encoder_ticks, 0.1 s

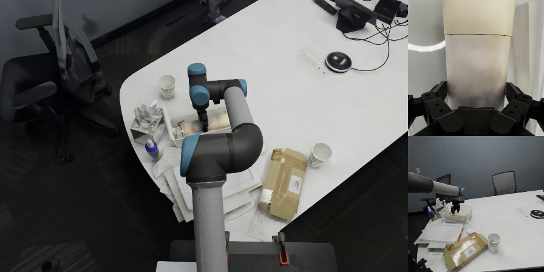R joints -176 -23 50 -95 -94 81, 730 163 68, -38 -9 -92, -90 -21 39, 83. Camera 31 171 1310, 46 -1 -89, -1 -100 0
41,1787,2619,967,983,2970,83

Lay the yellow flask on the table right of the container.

41,1777,2616,972,983,2970,44
